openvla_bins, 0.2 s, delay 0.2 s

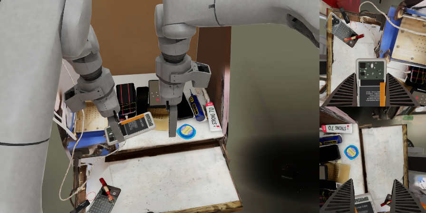R 34 42 860, -1 69 73, 6 72 -69, 94. L -131 73 898, 18 66 73, -29 -68 68, 69. Camera 906, -2 -69 -73

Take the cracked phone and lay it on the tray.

128 128 128 128 128 128 203 129 129 127 130 131 131 134
